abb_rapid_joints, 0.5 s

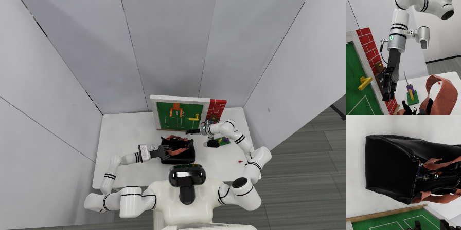R joints 40 88 -103 -92 -108 -73 42, 411 -69 228, 28 53 -80, -8 84 53, 36. L joints -1 -89 102 98 64 62 -81, 284 66 269, 23 -92 -31, -95 -14 -29, 27. Camera -85 50 1371, 49 -1 -87, -6 -100 -2
T_ROB_R: MoveAbsJ [40.1,87.7,-103.0,-91.7,-107.7,-73.0,41.8], vmax, fine, tool0;
T_ROB_R: g_MoveTo 35.6;
T_ROB_L: MoveAbsJ [-0.9,-88.7,102.4,98.0,63.7,61.8,-81.1], vmax, fine, tool0;
T_ROB_L: g_MoveTo 27.2;

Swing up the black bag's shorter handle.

T_ROB_R: MoveAbsJ [62.1,87.9,-108.3,-74.6,-106.6,-86.4,46.8], vmax, fine, tool0;
T_ROB_R: g_MoveTo 36.9;
T_ROB_L: MoveAbsJ [2.1,-89.9,100.4,98.7,64.6,62.4,-72.5], vmax, fine, tool0;
T_ROB_L: g_MoveTo 26.1;
